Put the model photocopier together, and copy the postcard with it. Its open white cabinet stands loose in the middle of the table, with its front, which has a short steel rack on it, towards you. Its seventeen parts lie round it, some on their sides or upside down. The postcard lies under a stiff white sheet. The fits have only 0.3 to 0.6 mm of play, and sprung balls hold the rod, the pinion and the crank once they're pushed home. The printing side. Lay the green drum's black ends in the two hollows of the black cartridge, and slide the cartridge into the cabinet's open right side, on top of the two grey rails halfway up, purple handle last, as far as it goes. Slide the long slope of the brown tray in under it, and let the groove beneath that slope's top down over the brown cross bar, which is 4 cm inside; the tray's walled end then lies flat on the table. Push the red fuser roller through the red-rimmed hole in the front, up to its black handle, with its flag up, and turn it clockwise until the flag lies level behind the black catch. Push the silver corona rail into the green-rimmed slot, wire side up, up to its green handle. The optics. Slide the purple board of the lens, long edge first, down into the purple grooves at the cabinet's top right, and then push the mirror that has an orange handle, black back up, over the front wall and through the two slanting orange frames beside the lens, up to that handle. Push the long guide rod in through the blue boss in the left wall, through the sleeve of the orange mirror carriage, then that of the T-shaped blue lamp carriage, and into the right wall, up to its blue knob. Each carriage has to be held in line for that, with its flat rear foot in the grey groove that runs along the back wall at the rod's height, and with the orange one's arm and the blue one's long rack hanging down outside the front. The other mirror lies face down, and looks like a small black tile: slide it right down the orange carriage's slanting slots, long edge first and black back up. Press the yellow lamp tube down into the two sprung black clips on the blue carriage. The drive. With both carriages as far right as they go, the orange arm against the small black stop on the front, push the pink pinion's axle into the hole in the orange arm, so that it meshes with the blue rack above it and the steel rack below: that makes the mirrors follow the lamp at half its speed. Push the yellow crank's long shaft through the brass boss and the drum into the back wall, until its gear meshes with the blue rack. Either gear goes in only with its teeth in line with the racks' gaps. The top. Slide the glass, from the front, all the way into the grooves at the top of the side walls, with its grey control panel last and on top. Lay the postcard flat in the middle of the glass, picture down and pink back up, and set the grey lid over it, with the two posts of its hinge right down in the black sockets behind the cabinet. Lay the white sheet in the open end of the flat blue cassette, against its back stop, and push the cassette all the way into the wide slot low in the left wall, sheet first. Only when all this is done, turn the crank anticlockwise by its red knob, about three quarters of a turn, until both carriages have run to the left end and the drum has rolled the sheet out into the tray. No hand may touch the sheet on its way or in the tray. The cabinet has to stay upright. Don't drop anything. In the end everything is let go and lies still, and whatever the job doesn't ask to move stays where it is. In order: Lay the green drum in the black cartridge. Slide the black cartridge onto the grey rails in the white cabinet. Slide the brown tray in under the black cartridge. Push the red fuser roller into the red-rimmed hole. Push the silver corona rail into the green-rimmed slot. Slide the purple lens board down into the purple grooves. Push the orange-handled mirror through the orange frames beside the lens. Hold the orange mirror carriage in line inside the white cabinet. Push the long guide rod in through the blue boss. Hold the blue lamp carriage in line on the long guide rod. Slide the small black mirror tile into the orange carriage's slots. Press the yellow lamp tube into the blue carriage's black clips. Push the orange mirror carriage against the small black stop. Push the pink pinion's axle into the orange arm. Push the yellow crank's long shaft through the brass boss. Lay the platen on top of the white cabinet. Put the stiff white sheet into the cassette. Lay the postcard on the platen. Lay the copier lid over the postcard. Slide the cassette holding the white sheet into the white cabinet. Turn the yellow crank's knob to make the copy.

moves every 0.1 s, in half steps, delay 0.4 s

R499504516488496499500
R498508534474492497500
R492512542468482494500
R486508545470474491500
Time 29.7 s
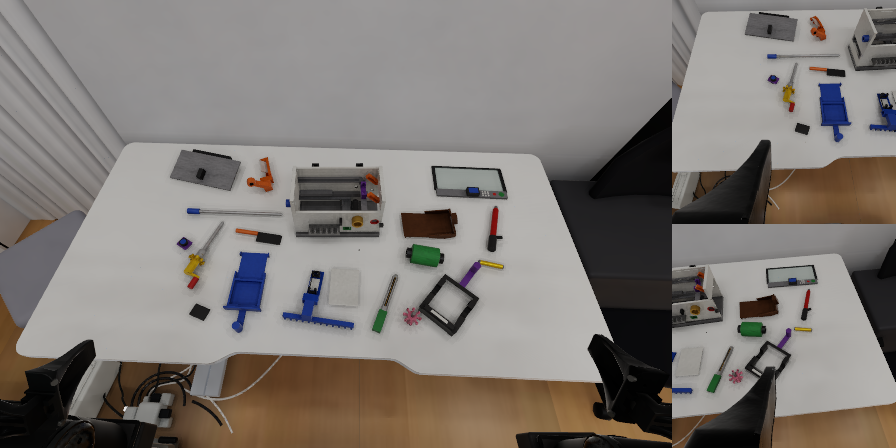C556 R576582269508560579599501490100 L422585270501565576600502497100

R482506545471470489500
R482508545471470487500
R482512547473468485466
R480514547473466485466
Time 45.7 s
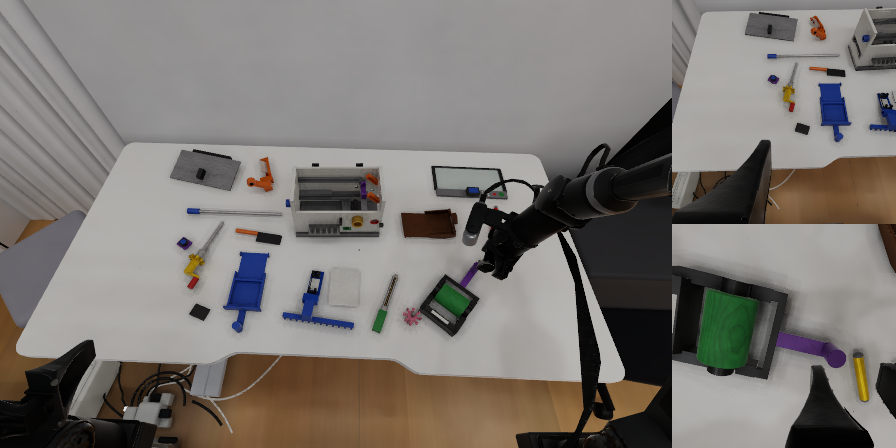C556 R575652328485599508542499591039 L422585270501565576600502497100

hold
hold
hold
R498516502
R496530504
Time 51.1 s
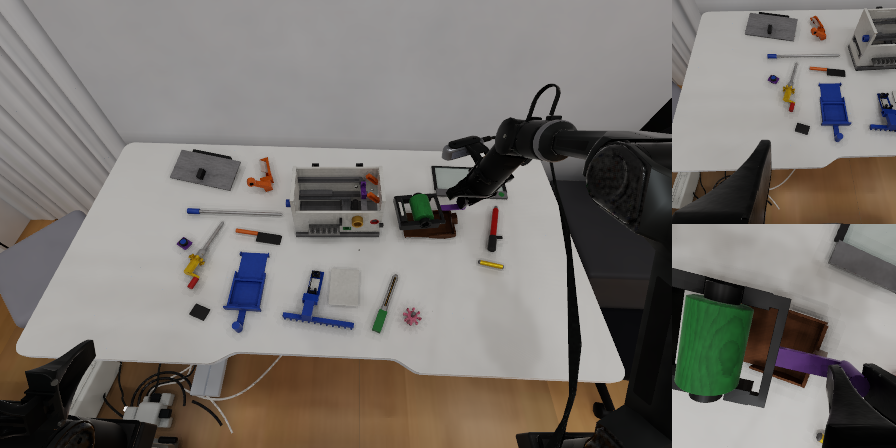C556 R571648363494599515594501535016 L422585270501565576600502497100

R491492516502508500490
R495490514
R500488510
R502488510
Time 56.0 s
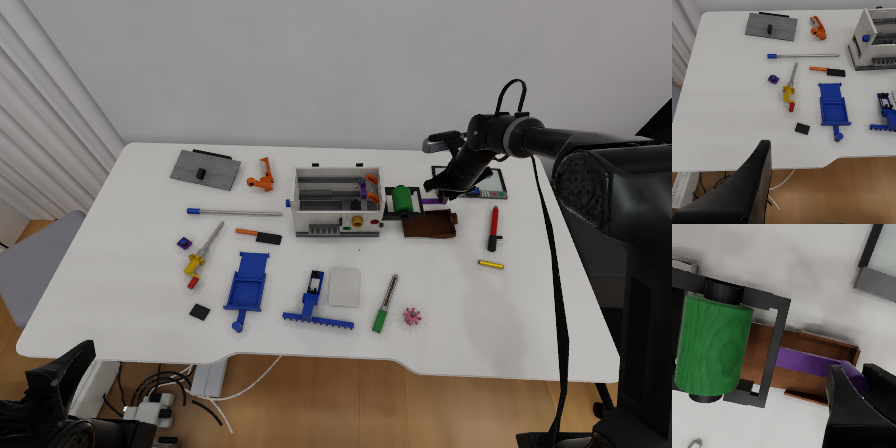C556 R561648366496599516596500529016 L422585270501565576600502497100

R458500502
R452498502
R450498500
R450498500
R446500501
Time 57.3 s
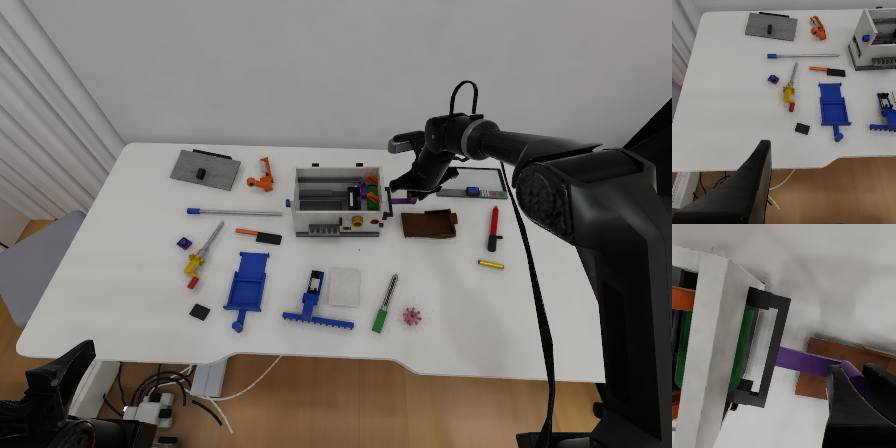C556 R542648366496599516596499529016 L422585270501565576600502497100

R482500501
R484498501
R486498501
R484498501
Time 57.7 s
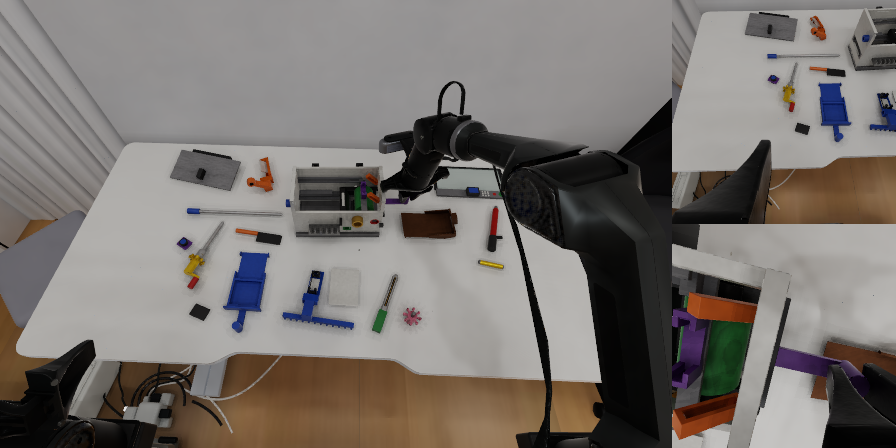C556 R538648366496599516596499529016 L422585270501565576600502497100

R482498501
R484498501
R490498500
R494500502
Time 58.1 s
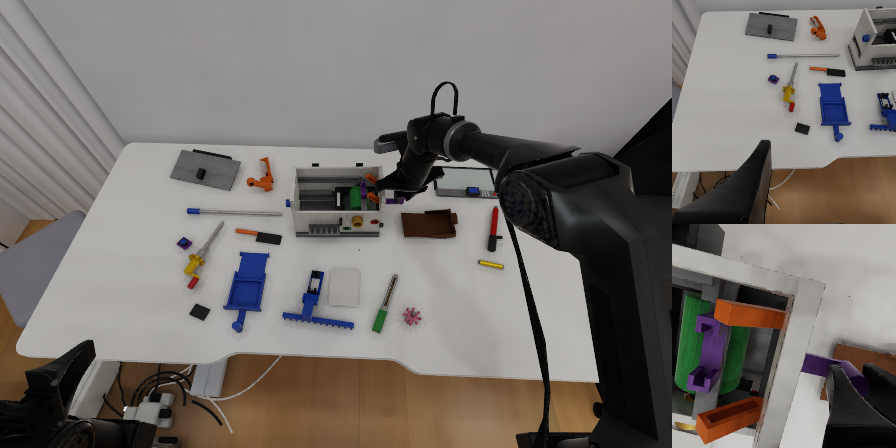C556 R536648366496599516596499529016 L422585270501565576600502497100

R494500502
R494500502
R494500502
R494500502
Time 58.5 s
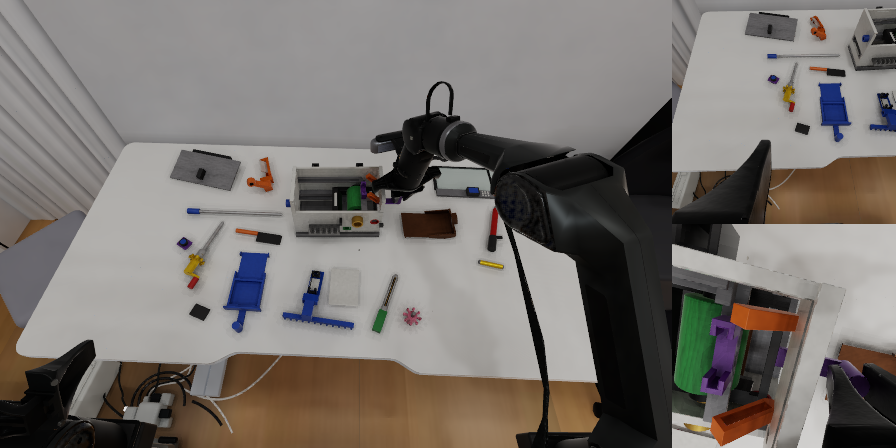C556 R534648366497599516596499529016 L422585270501565576600502497100

R494500500
R494500500
R494500500
R494500500
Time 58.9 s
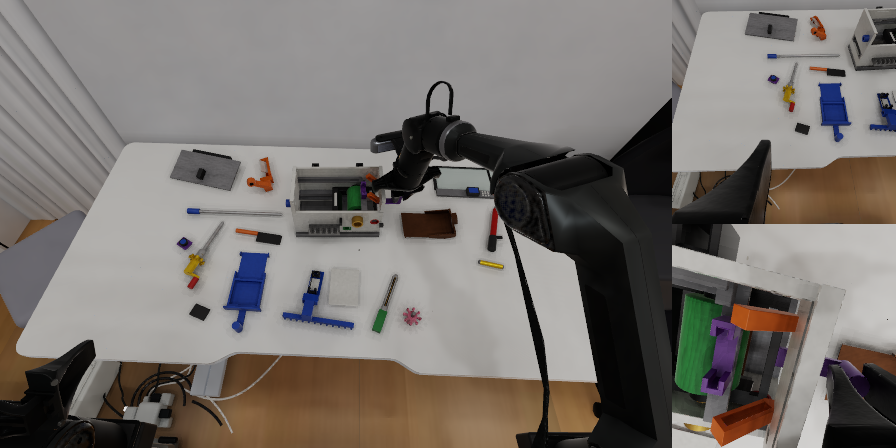C556 R534648366497599515596498529016 L422585270501565576600502497100

R496500500
R496500500
R496500500
R496500500
R496500500
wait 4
R498500502500500500514
R498500502500500500509
R498500500500500500506
R504502498
R504502498
R504502498
hold
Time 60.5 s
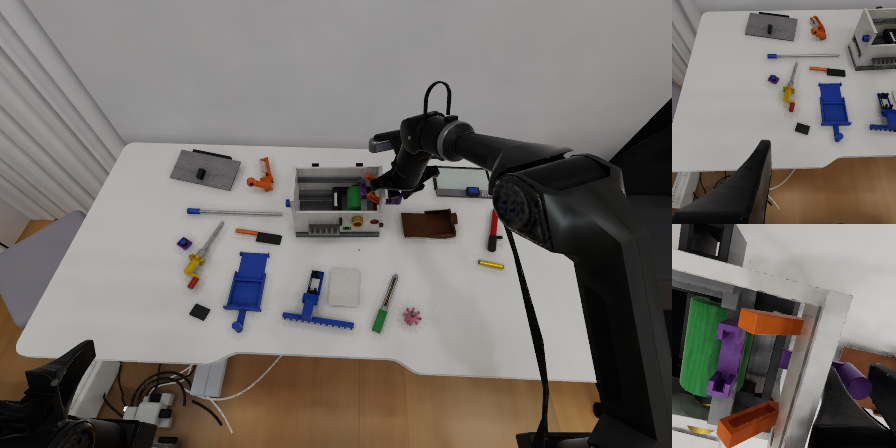C556 R533648366497599516596498529025 L422585270501565576600502497100

hold
R504470494
R506438490
R515432485498490498500
R529438485498480496500
R545472484496466492514
R557502479492460490514
R569518481490456490507
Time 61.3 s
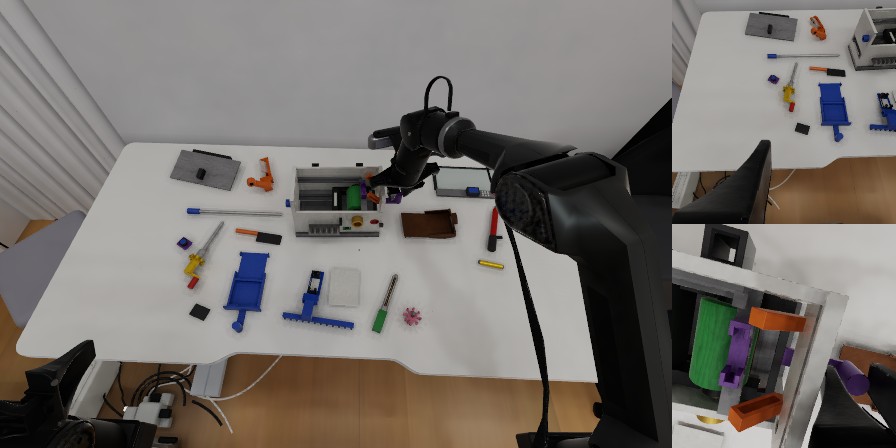C556 R533643366496598517595498530024 L422585270501565576600502497100

R573520484490456490500
R571516487492456490500
R567516487494456490500
R567520483492454490500
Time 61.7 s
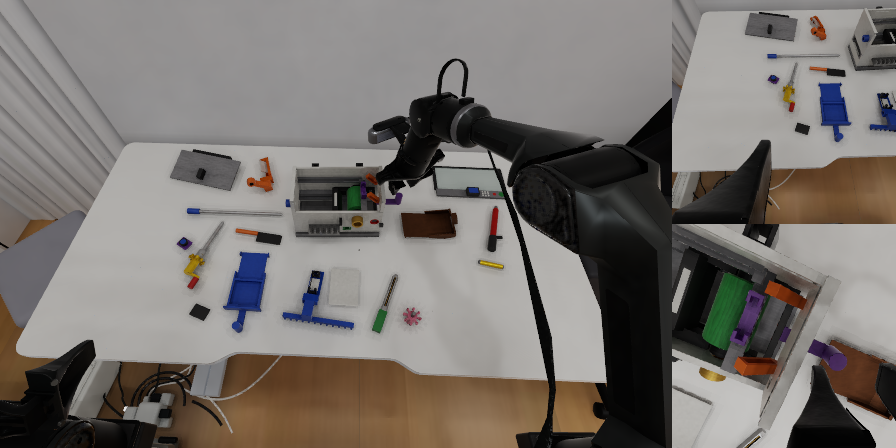C556 R535638365495599516588497548038 L422585270501565576600502497100

R565520483492454492500
R567522485492454492500
R567524483492456492500
R567528479492456490500
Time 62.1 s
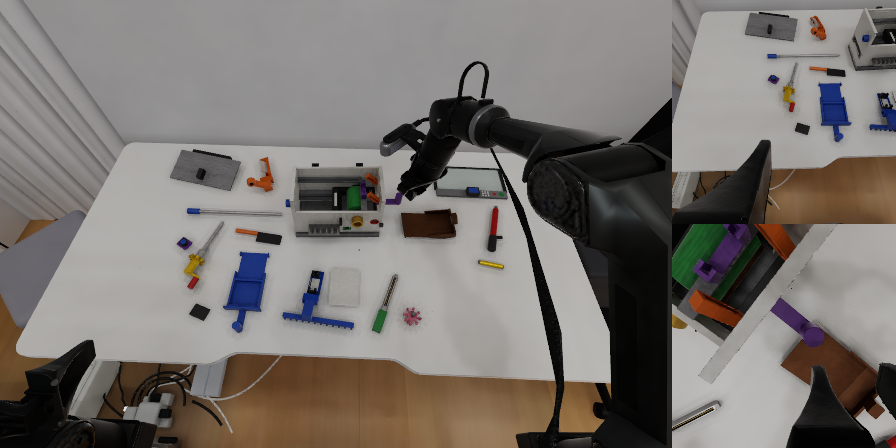C556 R544641364494599512570495572038 L422585270501565576600502497100

R567528477490454490500
R565528479490454490500
R567528481490454490500
R563526479490458492500
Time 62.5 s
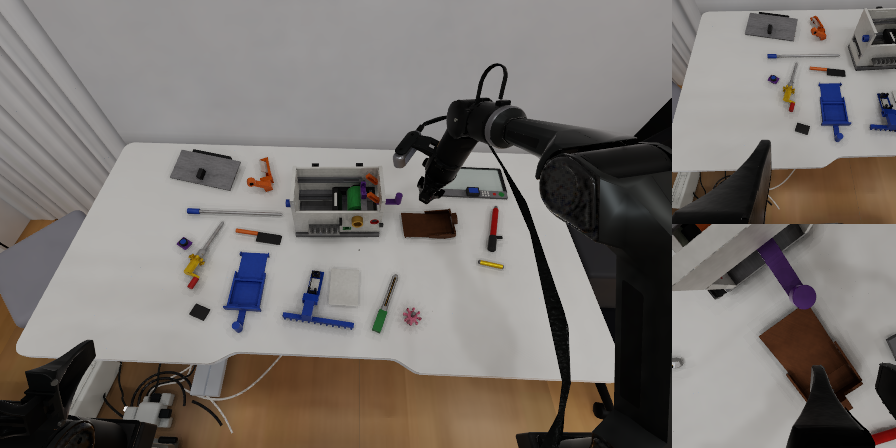C556 R550642364494599510551494586038 L422585270501565576600502497100

R557522481492464492500
R551516482492470494500
R541512482492482496500
R537512482492486496500
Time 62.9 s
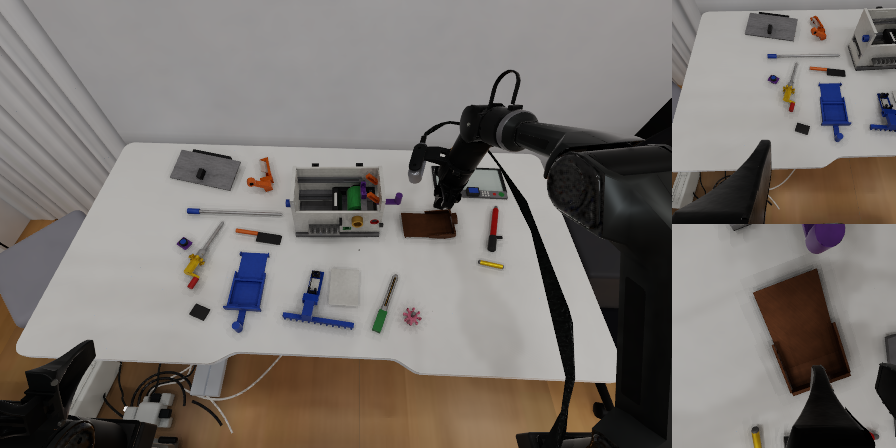C556 R558646364495600507526494596038 L422585270501565576600502497100

R537514482492486496500
R539514480492484494500
R539514480492484494500
R541514482492484494500
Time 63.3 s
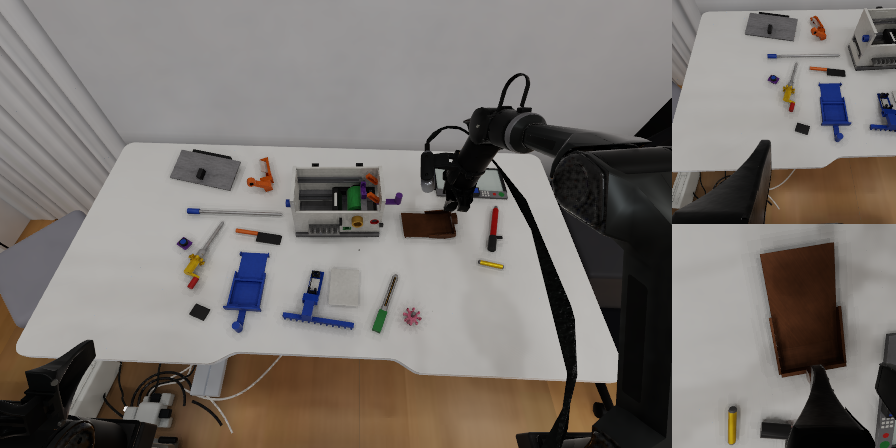C556 R562648363496600506509494599038 L422585270501565576600502497100

R537514480490488496500
R533510482492494496500
R529506483492498496500
R525504485492500496500
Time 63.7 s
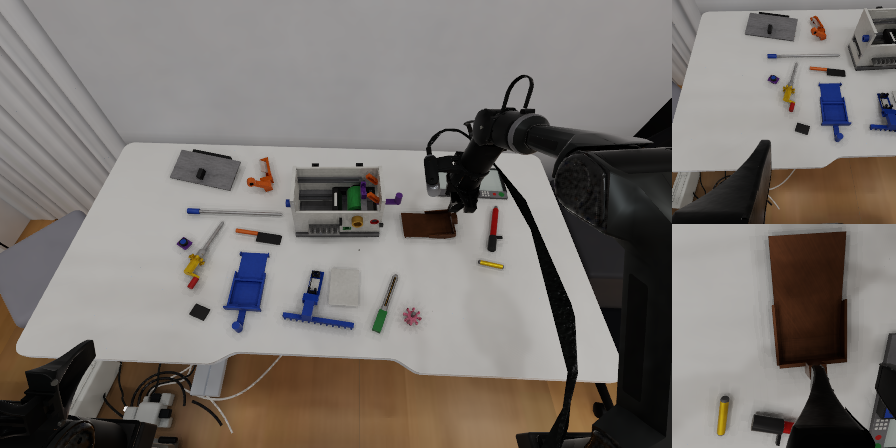C556 R564649363496600505499494600038 L422585270501565576600502497100

R523504485494502496500
R523504485494502496500
R521502487494502498500
R515502487
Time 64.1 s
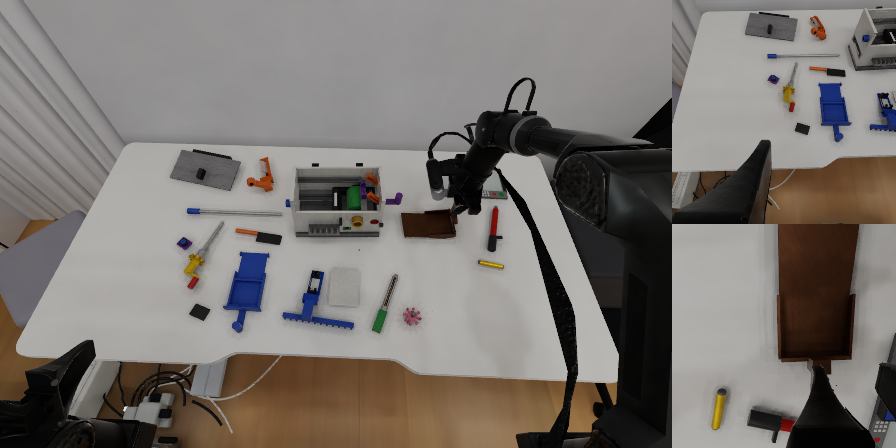C556 R565650363496600504496495600038 L422585270501565576600502497100

R508502490
R502502494
hold
hold
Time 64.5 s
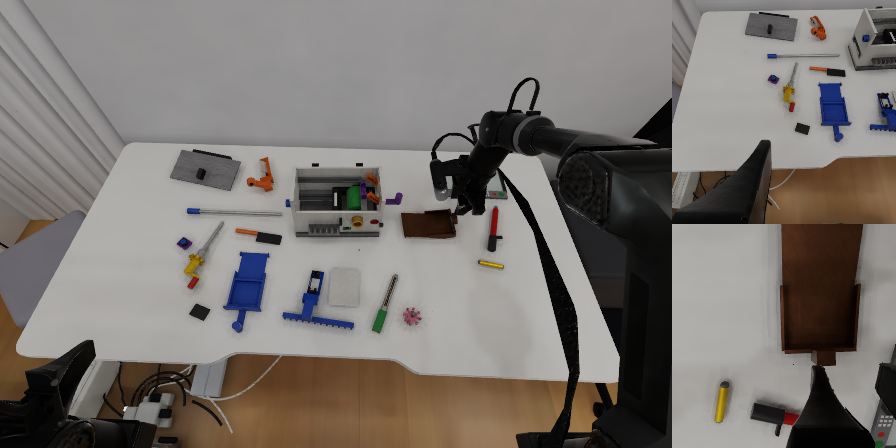C556 R568650362497600502497498600038 L422585270501565576600502497100

hold
hold
R498516502
R496530502
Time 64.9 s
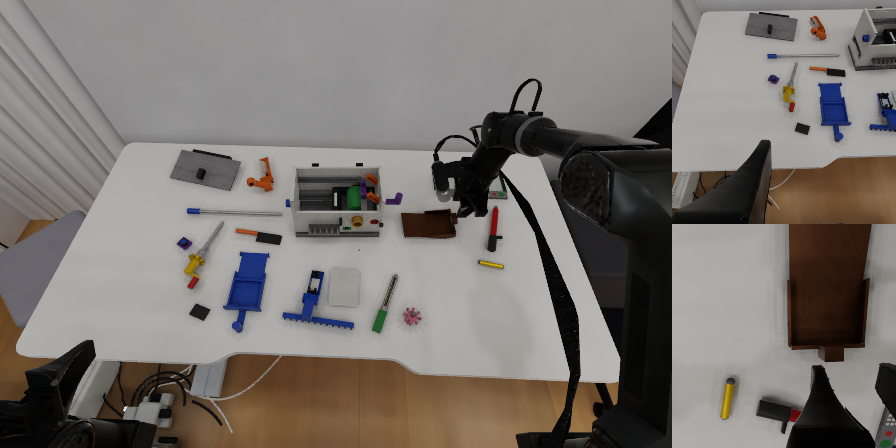C556 R568650361497600501497499600038 L422585270501565576600502497100

R496538502
R496536502
R494530506
R494524506
R494524506
R494522508
R494522508
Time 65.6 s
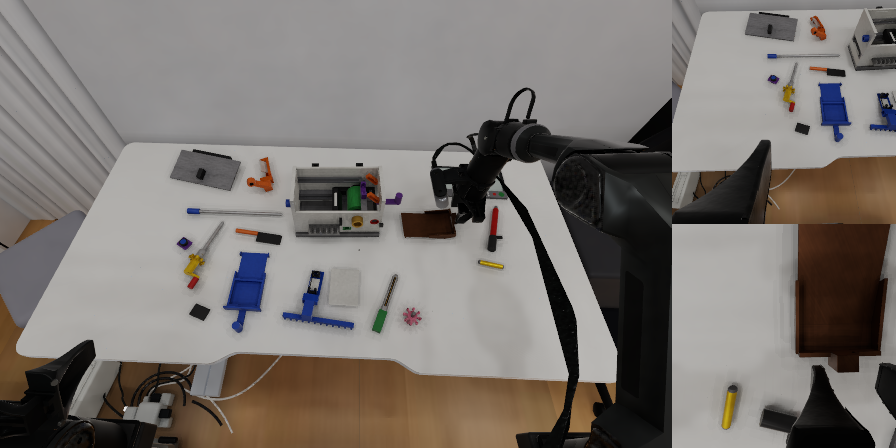C556 R569655359497600499497501600038 L422585270501565576600502497100

R494522508
R494516510
R492508510
R493502512
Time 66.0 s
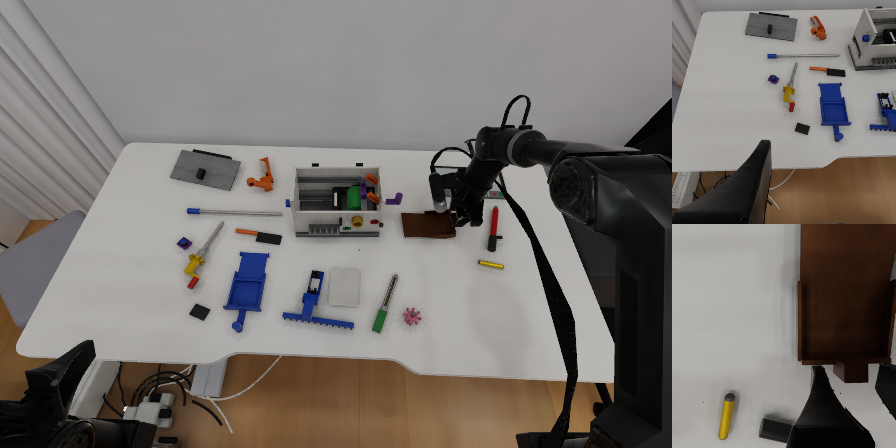C556 R569659359497600499497501600038 L422585270501565576600502497100

R493502512
R495502512
R495500512
R494500510
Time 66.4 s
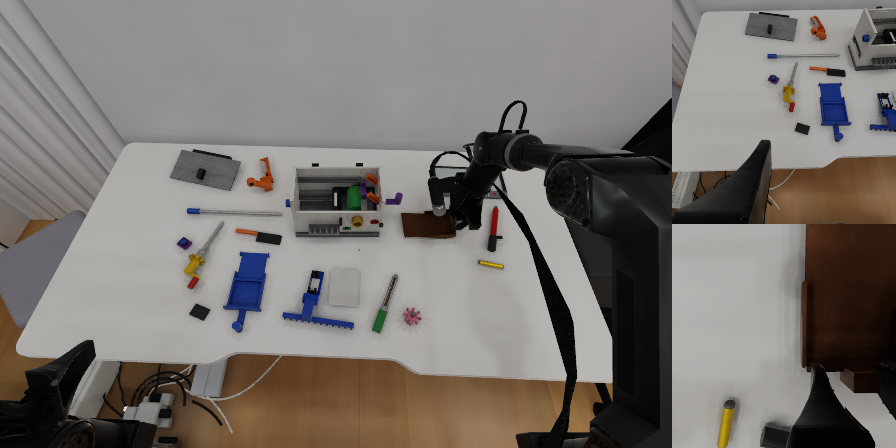C556 R569661359497600499497501600038 L422585270501565576600502497100

R496498508
R498500506
hold
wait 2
R500500500500498498462
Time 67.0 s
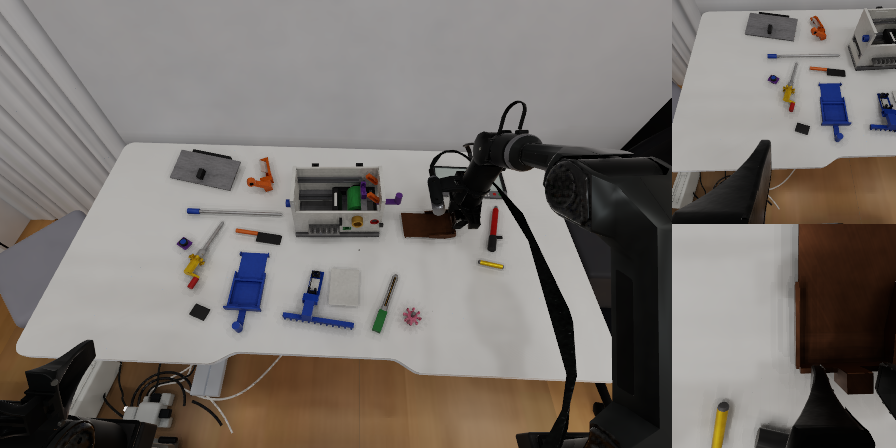C556 R569661360497600500497500600038 L422585270501565576600502497100

R500500498500498498462
R498500500500500500478
R500500500500500500485
R500500498500500500485
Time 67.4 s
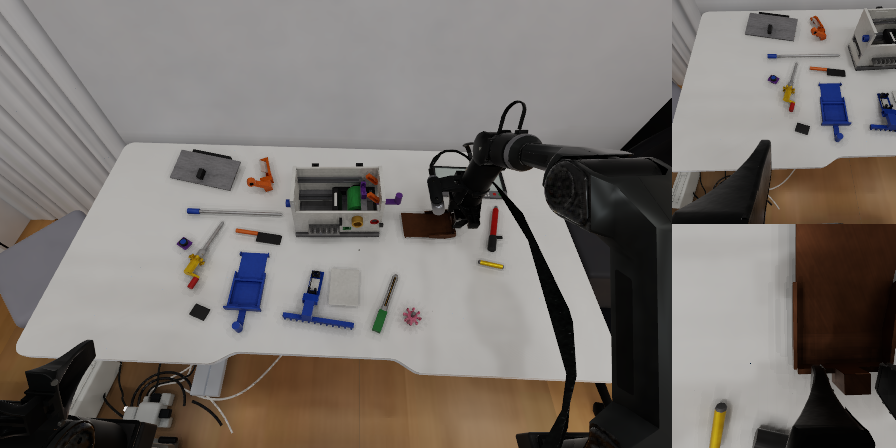C556 R569661360497600501497499600030 L422585270501565576600502497100

R500500500500500500485
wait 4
R496472502500500506490
R490446504499500512490
R477460515497500526490
R465478528498502538490
R461500530498504542490
R463516520496502540490
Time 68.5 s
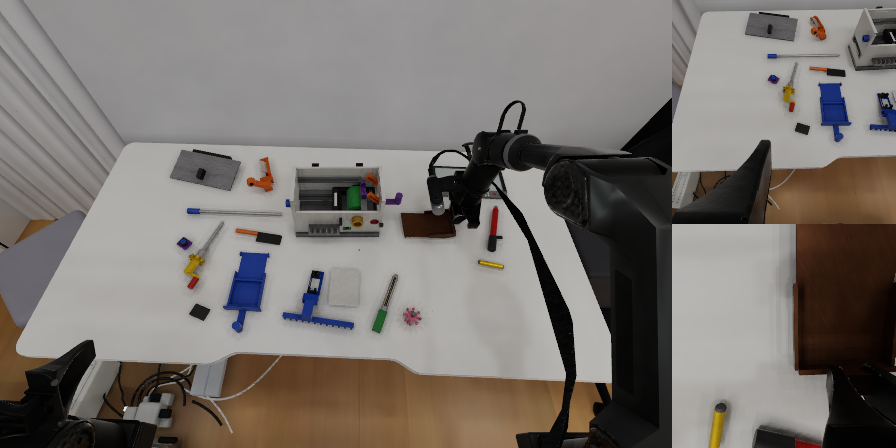C556 R568660360497600500496499600016 L422585270501565576600502497100

R467516512496502534490
R476506509497500524490
R480496507499502514490
R480490505498502508490
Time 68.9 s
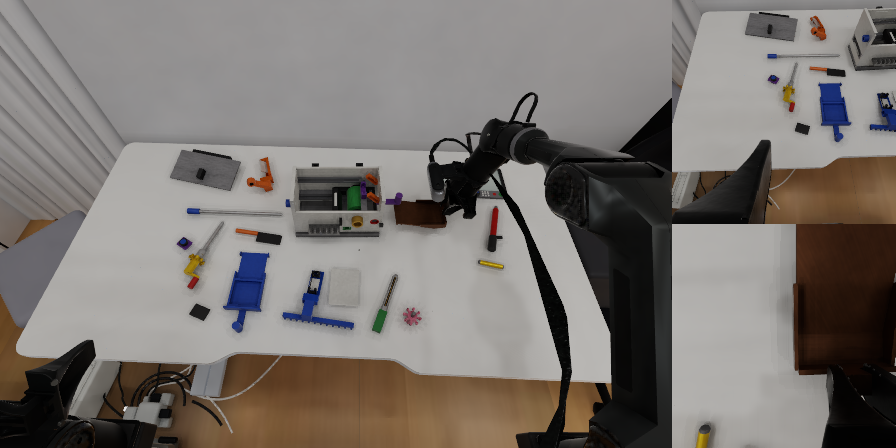C556 R562659365477597500497499600016 L422585270501565576600502497100

R480490503498502506490
R476490501498502506490
R474492499498502506490
R472492499498502506490
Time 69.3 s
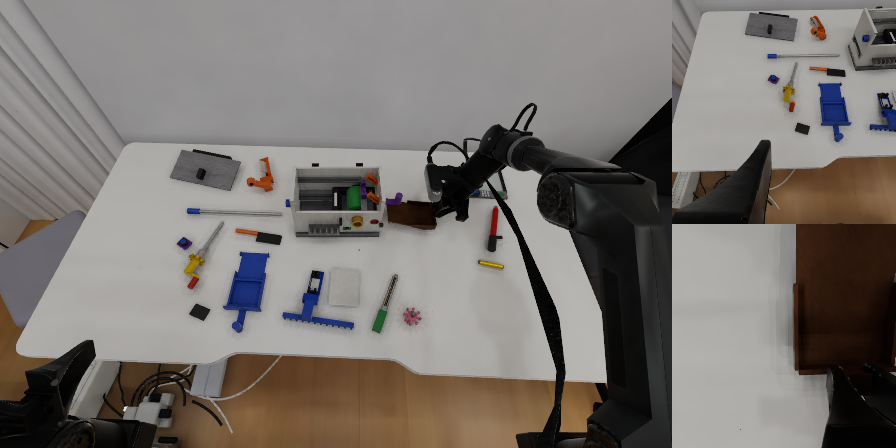C556 R559662366469595500497499600016 L422585270501565576600502497100

R476492501498502506490
R484492503
R490490502
R492488502
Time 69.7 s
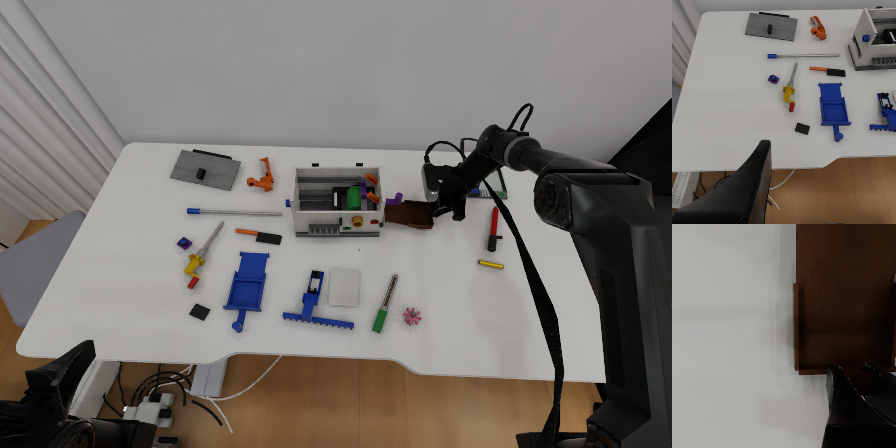C556 R556662366468595499497499600016 L422585270501565576600502497100

R492488502
R494488502
R494490502
R496490502
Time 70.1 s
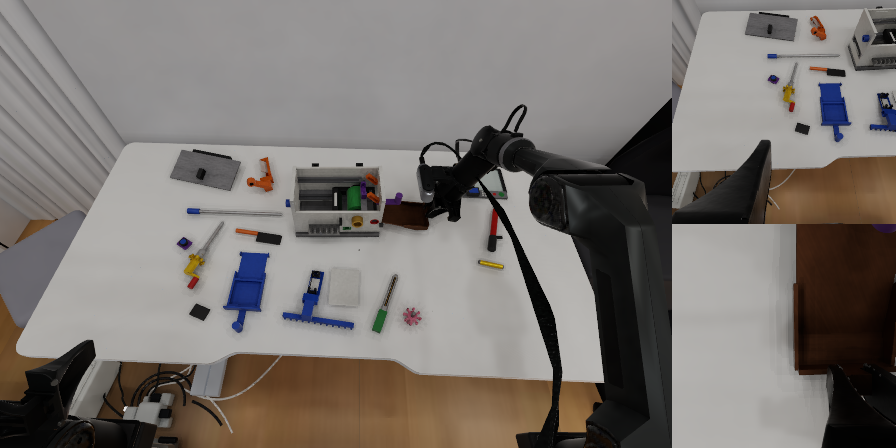C556 R554663366468595499496500600016 L422585270501565576600502497100

R500492500
R500496500
hold
hold
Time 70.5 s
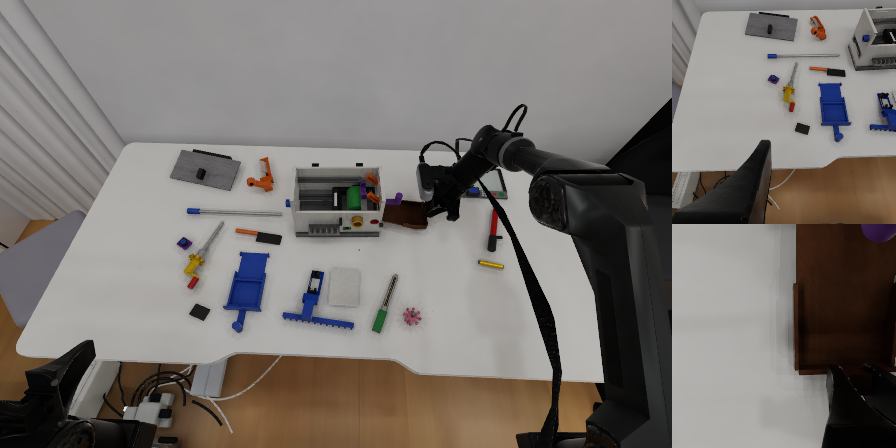C556 R553662366466594499497500600016 L422585270501565576600502497100

hold
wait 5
R494500500
R488500499
R484500499
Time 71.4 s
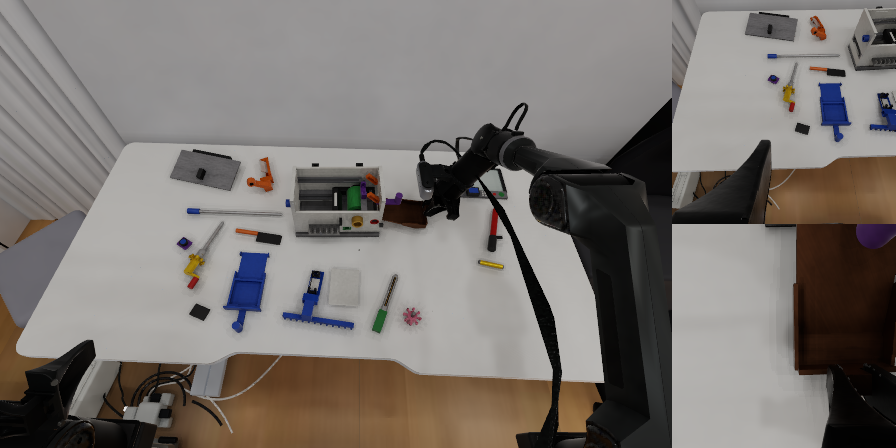C556 R553661367466594499497500600016 L422585270501565576600502497100

R486500499
R482502499
R480502499
R482502499
R486504501
R492502502
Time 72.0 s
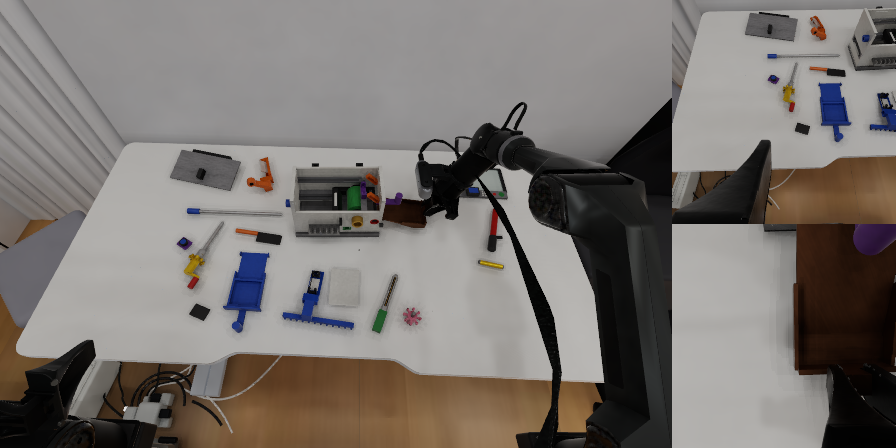C556 R552661367466594499498500600016 L422585270501565576600502497100

R494502502
R496502502
R496502502
R498502502
